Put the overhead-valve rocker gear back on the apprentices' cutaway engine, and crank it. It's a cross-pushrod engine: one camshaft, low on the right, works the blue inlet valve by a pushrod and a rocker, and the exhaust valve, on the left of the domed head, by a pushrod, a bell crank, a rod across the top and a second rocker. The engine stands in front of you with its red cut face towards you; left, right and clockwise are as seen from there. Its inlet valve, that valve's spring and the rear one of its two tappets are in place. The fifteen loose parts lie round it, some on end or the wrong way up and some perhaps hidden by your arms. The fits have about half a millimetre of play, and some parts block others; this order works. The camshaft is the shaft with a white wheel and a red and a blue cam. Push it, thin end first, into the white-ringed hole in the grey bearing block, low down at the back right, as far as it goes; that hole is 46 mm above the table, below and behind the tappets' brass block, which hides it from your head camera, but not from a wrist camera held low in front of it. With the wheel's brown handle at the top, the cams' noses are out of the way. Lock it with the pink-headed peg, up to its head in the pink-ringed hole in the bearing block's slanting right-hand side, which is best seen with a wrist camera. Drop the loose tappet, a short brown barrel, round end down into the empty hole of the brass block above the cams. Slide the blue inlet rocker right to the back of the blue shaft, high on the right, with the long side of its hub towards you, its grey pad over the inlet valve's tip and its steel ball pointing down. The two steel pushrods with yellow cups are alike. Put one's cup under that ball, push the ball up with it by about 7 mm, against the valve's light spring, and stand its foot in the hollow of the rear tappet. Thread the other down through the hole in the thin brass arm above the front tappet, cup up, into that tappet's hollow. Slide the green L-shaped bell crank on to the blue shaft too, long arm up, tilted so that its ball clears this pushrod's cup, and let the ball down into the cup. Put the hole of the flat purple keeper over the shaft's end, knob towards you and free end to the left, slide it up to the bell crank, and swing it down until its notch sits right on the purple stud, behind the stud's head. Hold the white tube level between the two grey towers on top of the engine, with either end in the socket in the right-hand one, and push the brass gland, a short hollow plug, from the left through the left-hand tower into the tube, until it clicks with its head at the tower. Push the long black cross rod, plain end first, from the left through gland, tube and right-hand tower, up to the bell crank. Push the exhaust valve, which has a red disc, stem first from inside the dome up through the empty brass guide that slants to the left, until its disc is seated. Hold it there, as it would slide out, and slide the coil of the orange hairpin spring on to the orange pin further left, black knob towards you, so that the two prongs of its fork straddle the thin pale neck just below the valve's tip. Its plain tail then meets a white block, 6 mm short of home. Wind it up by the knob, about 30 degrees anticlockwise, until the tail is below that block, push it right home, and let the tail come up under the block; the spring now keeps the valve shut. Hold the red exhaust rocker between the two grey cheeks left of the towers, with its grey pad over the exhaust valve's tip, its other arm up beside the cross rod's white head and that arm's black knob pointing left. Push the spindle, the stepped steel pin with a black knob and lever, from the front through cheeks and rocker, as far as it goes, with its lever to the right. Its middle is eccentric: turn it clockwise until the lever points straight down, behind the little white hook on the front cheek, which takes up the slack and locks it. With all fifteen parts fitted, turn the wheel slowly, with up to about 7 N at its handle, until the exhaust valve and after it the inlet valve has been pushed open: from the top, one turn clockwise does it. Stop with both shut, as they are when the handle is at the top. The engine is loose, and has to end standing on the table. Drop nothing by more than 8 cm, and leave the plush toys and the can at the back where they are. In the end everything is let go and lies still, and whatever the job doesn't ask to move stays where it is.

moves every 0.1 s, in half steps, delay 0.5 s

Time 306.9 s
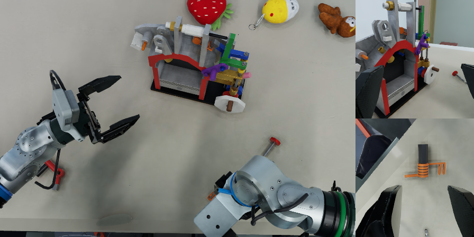C568 R524654269491599492431500572050e569604253 L479623312589489545545499411081e413623254

R496526498
R498520498e496500508
R498516498e496498508
R500516494
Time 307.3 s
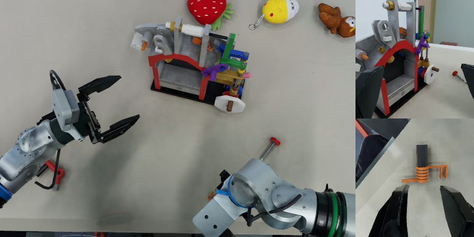C568 R524660270492599493431499573034e569607254 L479623312589489545545499411081e413623254

R500520490
R498518494
R498512496500498500466
R498506496500498500466
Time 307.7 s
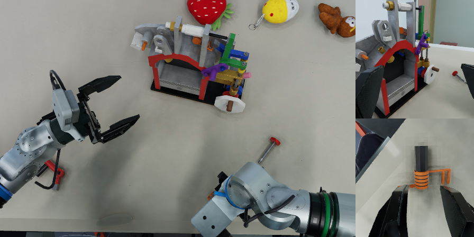C568 R524664271492600495431498572034e568608255 L479623312589489545545499411081e413623254

R498502496498500500480
R498500496498500500484
R498500496498500500484
R498500496498498502484
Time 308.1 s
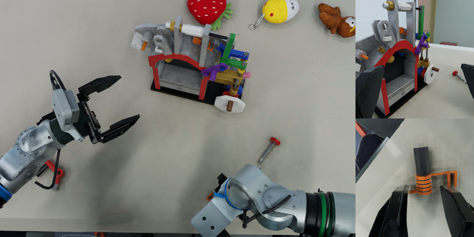C568 R524666270492599493431499573027e568609255 L479623312589489545545499411081e413623254

R498500496
hold
hold
hold
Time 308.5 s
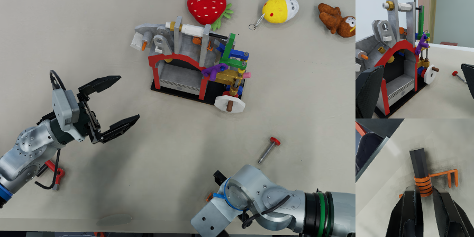C568 R524667270492599494431499572016e568609255 L479623312589489545545499411081e413623254

hold
R500476500
R500450504500502502490
R489442519504508510490
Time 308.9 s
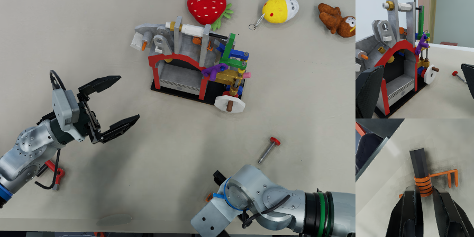C568 R524667270492599493431499572016e568609255 L479623312589489545545499411081e413623254

R477452527507514518490
R464466538509518528490
R460472548512524533490
R459476552512528535490
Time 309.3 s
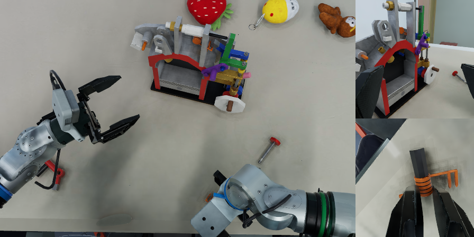C568 R524665270491599493431499572016e568608255 L479623312589489545545499411081e413623254

R457476556514528535490
R457476556514528535490
R457476556514528535490
R457474558514528535490
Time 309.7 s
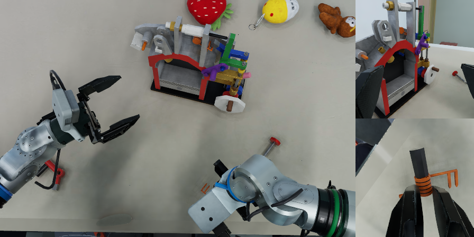C568 R519657275477597498440487579016e569605254 L479623312589489545545499411081e413623254

R457474558514528535490
R459474558514530535490
R461472558516530535490
R461472560516530535490
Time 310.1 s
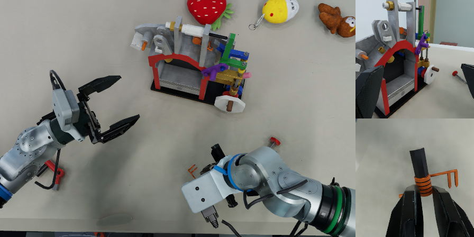C568 R511654283457590510458471586016e569608254 L479623312589489545545499411081e413623254

R461472560516528533490
R461470558514528533490
R463470558514530533490
R465472558514530535490
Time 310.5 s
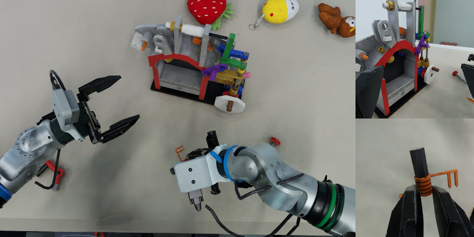C568 R503651291442578524481458589016e567613255 L479623312589489545545499411081e413623254

R465472560516530535490
R469470556516528531490 L491524488500506508461
R472470549515524527490e475526513 L487542481503512512461
R480474543513520521490 L483550479503512516475
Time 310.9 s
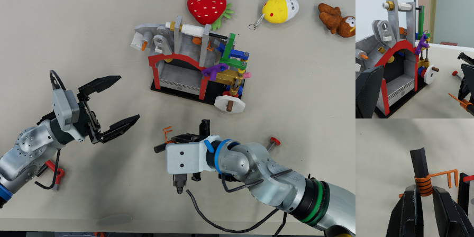C568 R496648299433564537501452588016e564619257 L479623312589489545545499411081e413623254

R487484527509512514490 L487530489504508510494
R491486512506504508490 L489528489502508510485
R498490506 L490526491502506508485
R498490504 L491528488502506508492
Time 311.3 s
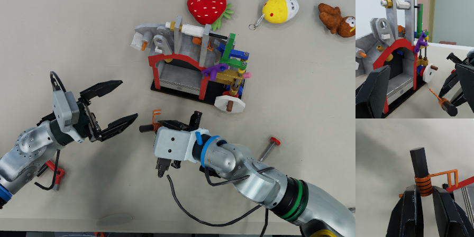C568 R489645307429547552526450582016e559627259 L478625311590490543543500410059e413623254

R496490502 L492522490502506508500
R498490502 L494520492500504506500
R498490502 L494518492500504506500
R498490502 L494518492500504506500
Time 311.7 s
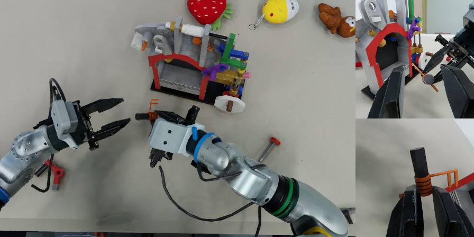C568 R488644311429541558536449579016e557629259 L476632308593496537537505407030e413624252

R500492504 L494518492500504506500
R500496502 L494516494
L496510498
L498504500
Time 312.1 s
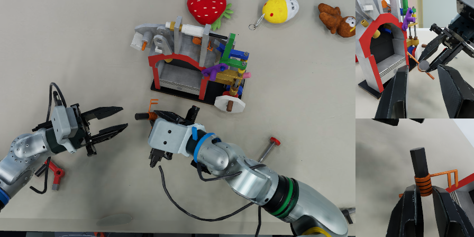C568 R487643311429540558536449578016e557629259 L475635307594499534534507406030e413624252

hold
hold
hold
L514502505
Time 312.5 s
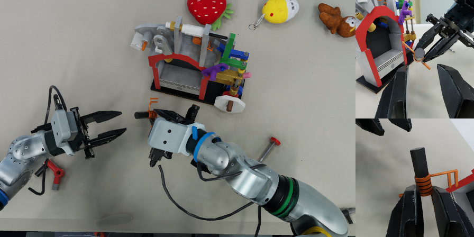C568 R487643312429539559536448578016e557629260 L474637306594501533533508406030e413624252

L527502511498500502500
L529504511
L524504509496500502500
L522504507
L520502507496502502500
L516502505
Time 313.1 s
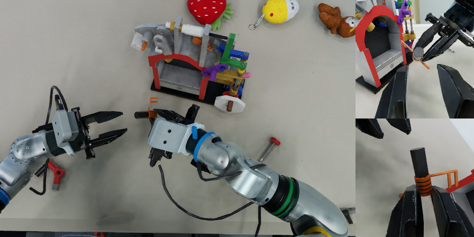C568 R487642312429539559536448578016e557629260 L475637306595501532532508406030e413625252

L516502505
L516502505
L516500505
L514500505
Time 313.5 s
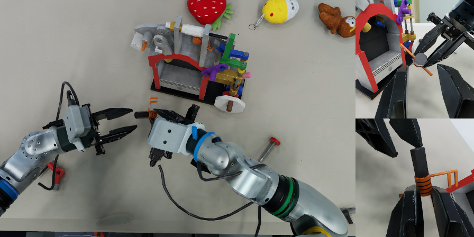C568 R487642312429539559536448578016e557629260 L480638308595503532531507405030e415626255

L508500504500498500471
L504498502500500500471
L502498500500500500485
L502498500500500500489
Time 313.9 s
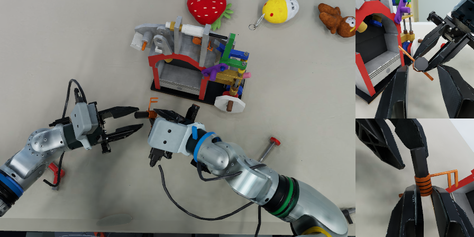C568 R487642312429539559536448578016e557629260 L483638308595504531531506405030e416627256

L502498500500500500489
L502498498500502500489
L502498498
hold
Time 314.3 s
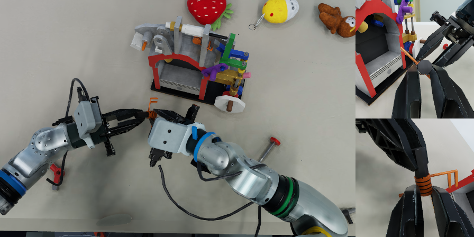C568 R487642312429539559536448578016e557629260 L483639309594504532532506406012e417627257

hold
hold
R500498500500500500514
R498500500500500500510
R500500500500500500507
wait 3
R512498491
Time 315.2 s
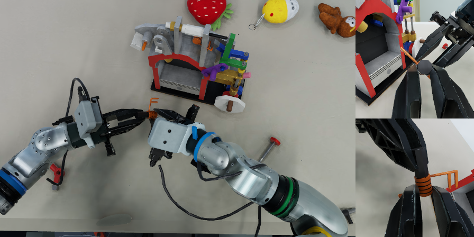C568 R487642312429539559536448578026e557629260 L484638309595504531531506405012e417627257

R519492485
R521488481
R511492487
R509494488
R507496488
R511494487
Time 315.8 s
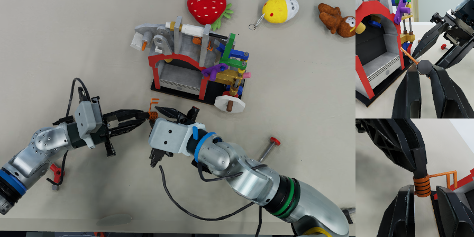C568 R489642311430539559536447577026e558628259 L484638309595504531531506405012e417627257

R509494488
R511494487
R507496488
R506498492
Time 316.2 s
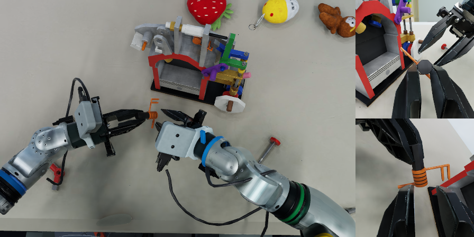C568 R491640309430539560536447577026e560627257 L484638309595504531531506405012e417627257

R500500494
hold
R500502496
hold
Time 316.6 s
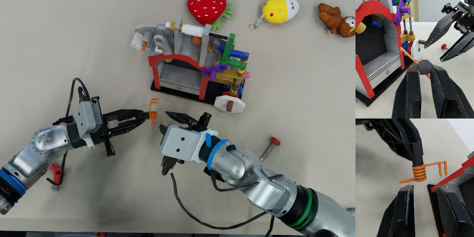C568 R493639307430539560536447577026e562626255 L484638309595504531531506405012e417627257

R500504498
R502504498
R502504500
hold
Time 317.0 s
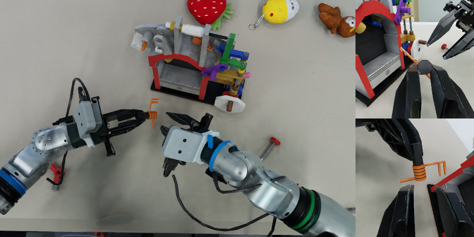C568 R493638307429538559536447577026e563626254 L484638309595504531531506405012e417627257

hold
hold
R520504499497492488505 L492472506500492492490
R540510498495484476505 L483442511499484482490
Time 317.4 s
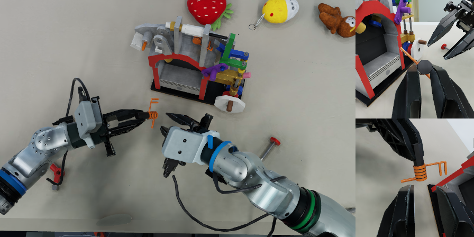C568 R494639307429539559536448577026e563626254 L484638309595504531531506405012e417627257

R536506500497486478500 L484446509501486484490
R534506498497484478500 L483440511501486482490
R544508498497480474500 L479430515501484480490
R538506502499486478500 L483442511501486484490
R540506502499484478506 L492466504501494490490
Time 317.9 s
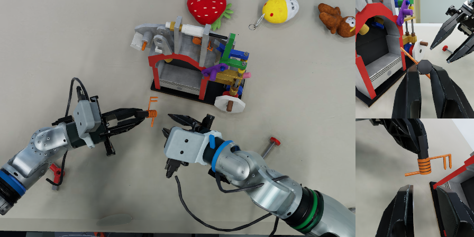C568 R497640306430545555529447580029e564623253 L483635310594500535535504407012e416626256

R546508500497480472506 L498488500
R562514503496478464507 L498496500
R562514501494476464500
R566516501494476462505
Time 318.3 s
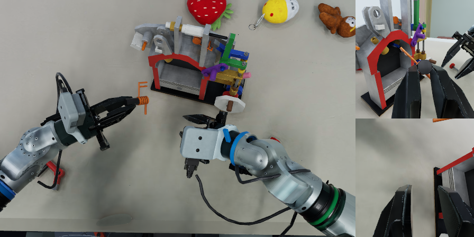C568 R503642306432555547515447583030e568617252 L480626312590492543543500410012e414624255

R568516501494476462500
R568516501494478462505
R568516501494478462500
R570516500496478462505
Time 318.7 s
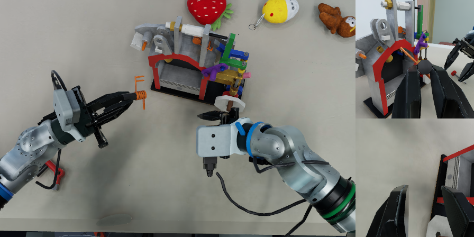C568 R513643305438570536492449586038e569611251 L479623312589489544544499410012e413623254

R570516500496478460500
R572514500494478460500
R570514500494478460500
R570516500494476462500
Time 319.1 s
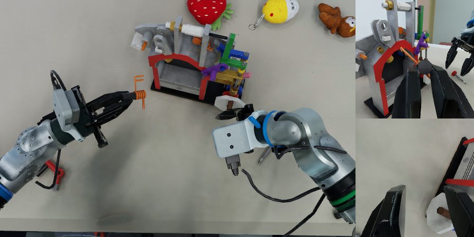C568 R523646304450583524468457584044e569608252 L479623312589488544545499411012e413623254

R568516501494476462500
R564512501494478466500
R556510501495482470500e495480512
R546508500497486474500e497478510
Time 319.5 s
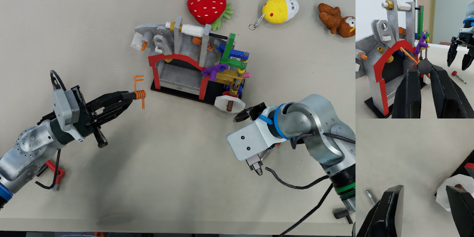C568 R533648304465592516449468580047e569606254 L479623312589488545545499411012e413623254

R532508498497492484500
R526510497495496488500
R524504503499496488500
R524502505499494488500
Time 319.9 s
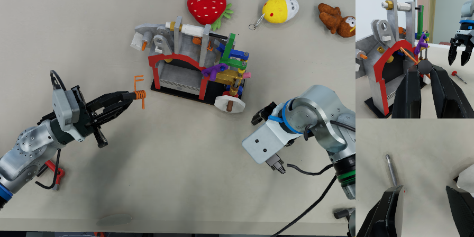C568 R545650304486599508431484571047e568605257 L479623312589489545545499411012e413623254

R522502503499494488500e496484506
R520500503500494490500e496480506
R520502501498496490500
R520508497496498492500
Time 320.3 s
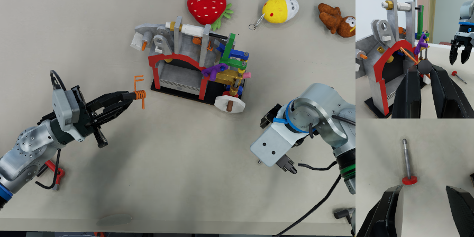C568 R549652303494600506427491568047e567603258 L479623312589489545545499411012e413623254

R514502501
R506498504
R502498506
R500498506
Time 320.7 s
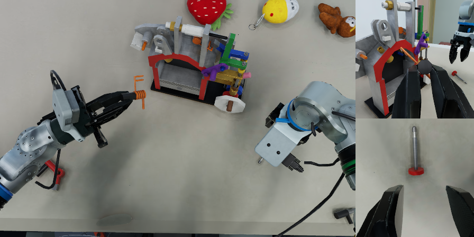C568 R553652303501600505423497564047e567601259 L479623312589489545545499411012e413623254

R500496506
R500496506
R500498504
hold
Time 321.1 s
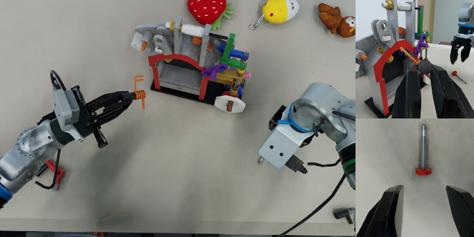C568 R555653303503600503422500563047e567601259 L479623312589489545545499411012e413623254

hold
hold
R502520504500502500494
R504538506500504500494
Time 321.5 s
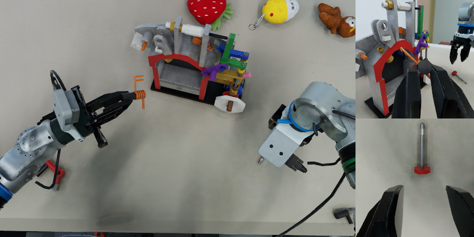C568 R555653303503600504423500563047e567601259 L479623312589489544545499411012e413623254

R506542506
R508536504
R506530504500504500500
R504528502
R504522502
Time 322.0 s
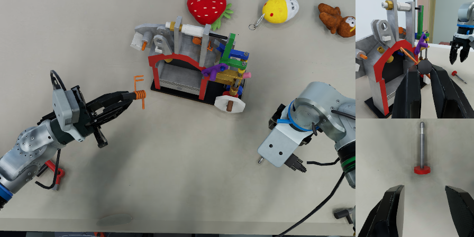C568 R554655304503600504423500564042e566602260 L479623312589489544545499411012e413623254

R504520500
R502518498
R502520498
R502520498
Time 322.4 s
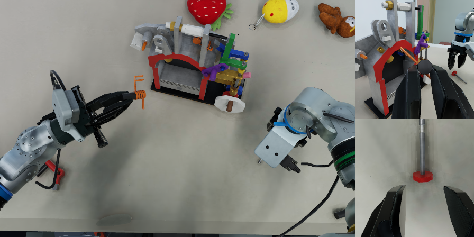C568 R555661305503600504424500565042e566604261 L479623312589489544545499411012e413623254

R502514498e498496502
R502508498500502500460
R502504498500502500460
R502504496498502502473
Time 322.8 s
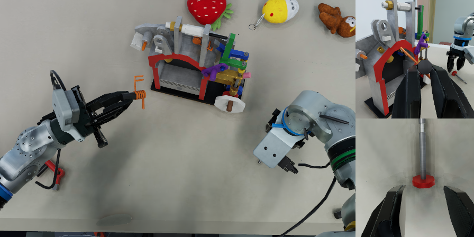C568 R555664305503600504424500565042e565606261 L479623312589489544545499411012e413623254

R502502496498502500477
R500502496498500500477
R500502496500500500477
R502502496
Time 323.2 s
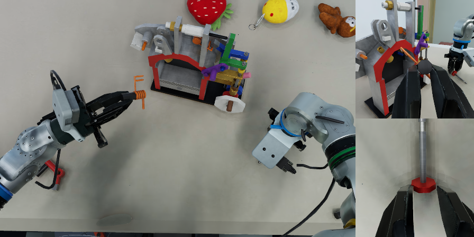C568 R556666305504600504424500565023e565606262 L479623312589489544545499411012e413623254

hold
hold
hold
L470500505500504500490
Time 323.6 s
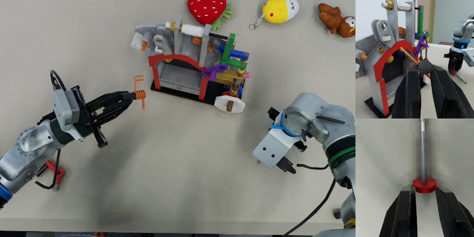C568 R556666305504600504425500566023e565605262 L479623312589489544545499411012e413623254

L440498511500508500490
L437496513500506498490
L437494513500506496490
L437494513500508496490
L435496515500508498490
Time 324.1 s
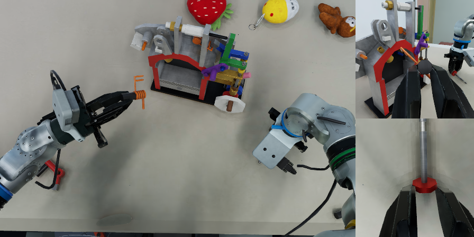C568 R556666305503600505425499566023e565605262 L478623312589489543543500410012e413623254

L457494512
L464496510
L468496508500502498490
L468496508500502498490
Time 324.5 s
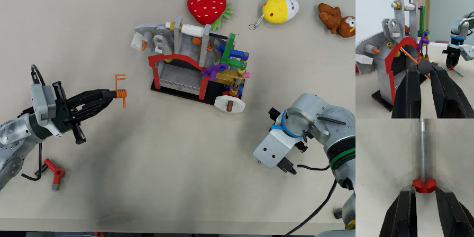C568 R556666305503600505425499566023e565605262 L467624313592489538538499408012e412621253

L472496507500502498490
L478496507500502496490
L480496507
L480496507500502496490
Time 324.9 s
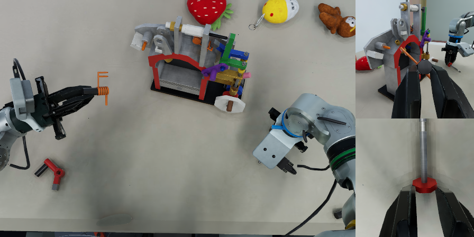C568 R556666305503600505425499566023e565605262 L461623315593489536536499407012e412621254

L480496505
L482496505
L488498505
L494496504
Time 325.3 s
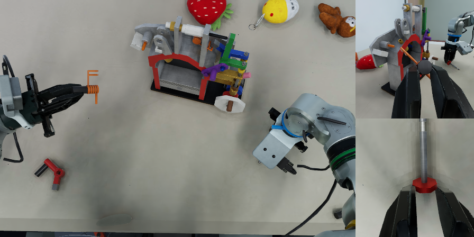C568 R556666305503600505425499566023e565605262 L457623315593489534534500406012e413620255

L498496504
L498496502
L498496502
L498496502
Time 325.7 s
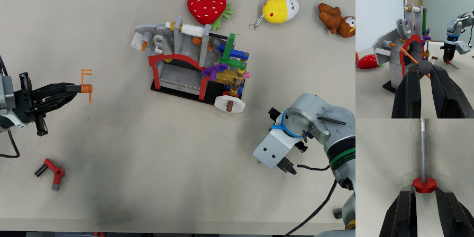C568 R556666305503600505425499566023e565605262 L454623316594489532533499405012e413621256

hold
hold
hold
hold
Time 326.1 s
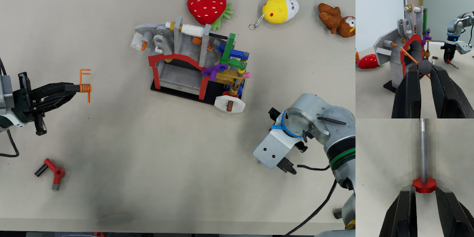C568 R556666305503600505425499566023e565605262 L454623316594488533533499406012e413621256

R496474500500502502490
R494448500502504504490
R478444505509510514490
R465450514517516521490
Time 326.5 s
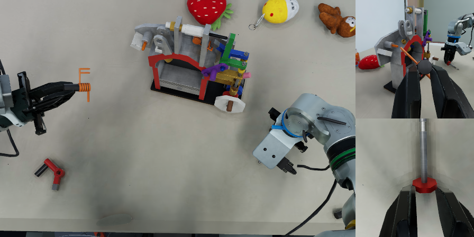C568 R556666305503600505425499566023e566605261 L453623316594487533533499406012e413621256

R455466514521520527490
R453472512524524531490
R449476515526528533490
R447476515526530535490
R445476517526530535490
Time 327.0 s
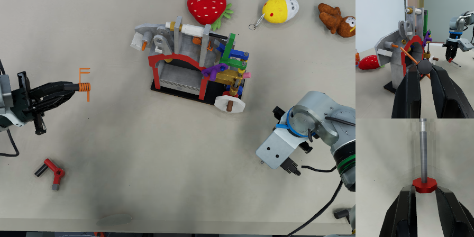C568 R555660304500600505429497570023e567603258 L453623316594487533533499406012e413621256

R447476517526528535490
R449476517528530535490
R451476516528530533490
R451474518528530533490
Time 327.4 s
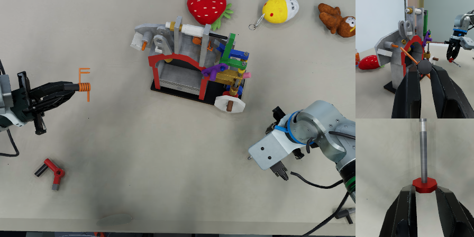C568 R550658303488598516441480578023e569601254 L453623316594487533533499406012e413621256

R451474520528530533490
R455476520526530533490
R455476522526530533490
R457476526526530533490
